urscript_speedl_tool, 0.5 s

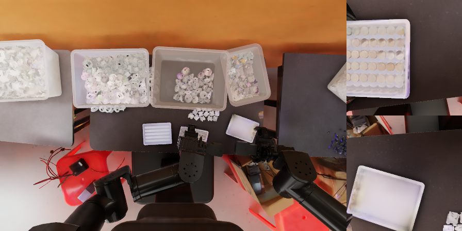R 361 890 -175, 1 100 0, 8 0 100, 107. L 80 952 -166, 1 100 -1, -21 -1 -98, 97. Camera 950, 1 100 -7, 100 -1 0

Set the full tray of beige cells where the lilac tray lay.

speedl(in_tool([0.000, 0.000, 0.000, 0.00, 0.00, 0.00]), a=5) # right
rq_move(0) # right
speedl(in_tool([-0.002, -0.001, -0.044, 0.00, 0.00, 0.00]), a=5) # left
rq_move(40) # left
